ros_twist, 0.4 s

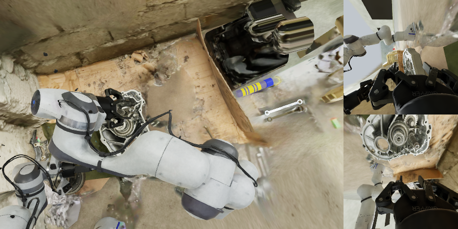R 440 -79 390, -20 -53 -83, 93 -37 2, 57. L 300 130 223, -36 -92 -15, 10 12 -99, 88. Camera 247 -168 1318, 11 -6 -99, -44 -90 0

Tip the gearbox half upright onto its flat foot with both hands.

right_twist: {linear: {x: 0.000, y: 0.001, z: 0.000}, angular: {x: 0.01, y: 0.01, z: -0.01}}
right_gripper: {position: 0.058}
left_twist: {linear: {x: -0.001, y: 0.001, z: -0.001}, angular: {x: 0.01, y: 0.02, z: -0.01}}
left_gripper: {position: 0.088}
